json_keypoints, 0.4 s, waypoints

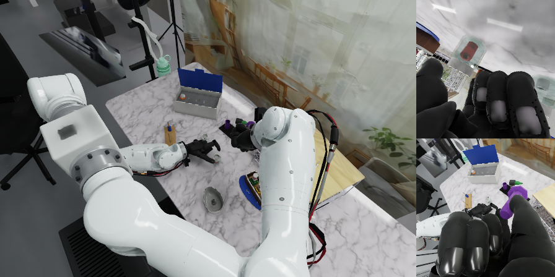R 435 -140 384, 76 39 -52, 65 -38 65, 14, tips 7 -129 191, 20 -145 183, 11 -119 114, 15 -111 103, 21 -115 96. L 418 12 49, 36 -75 -55, 89 45 -2, 57, tips -46 121 204, -36 185 204, -11 118 119, -7 114 105, 2 117 92. Camera 42 -428 964, 37 47 -80, 79 -61 0
{"right": {"points": [343.8, -187.5, 446.6, 423.5, -133.6, 372.7, 445.8, -146.8, 395.2], "thumb": [6.9, -129.3, 190.6], "index": [19.6, -144.5, 183.5], "middle": [10.6, -119.1, 113.5], "ring": [14.9, -110.9, 103.0], "little": [20.8, -114.7, 96.1]}, "left": {"points": [374.6, 101.8, 115.4, 452.8, 29.5, 48.0, 383.9, -5.4, 49.7], "thumb": [-46.3, 120.8, 204.0], "index": [-36.4, 184.6, 203.8], "middle": [-11.2, 118.0, 118.9], "ring": [-7.2, 114.4, 105.2], "little": [2.0, 117.2, 92.1]}}

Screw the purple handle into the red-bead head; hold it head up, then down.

{"right": {"points": [343.7, -187.4, 446.4, 428.2, -136.4, 377.4, 441.2, -144.1, 390.5], "thumb": [6.8, -129.3, 190.6], "index": [19.6, -144.6, 183.6], "ring": [14.7, -111.0, 102.8]}, "left": {"points": [378.3, 92.6, 85.3, 457.3, 20.3, 18.1, 386.2, -15.4, 20.0], "little": [1.9, 117.3, 92.0]}}
